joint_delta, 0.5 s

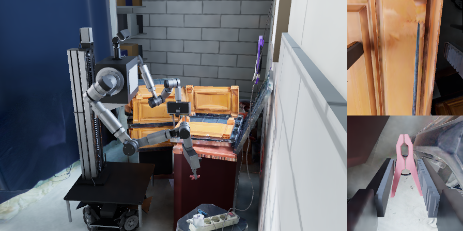R joints 131 -81 -97 -68 15 97 -16, 482 -306 -49, 20 8 -98, 33 -94 -1, 21. L joints -113 -97 142 -110 -17 123 41, 360 166 48, 6 -6 -100, -97 21 -7, 75. Camera 509 -1778 840, -9 93 -34, 100 10 0

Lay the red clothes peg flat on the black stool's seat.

R529523573699416343696479 L500500500500500500501501
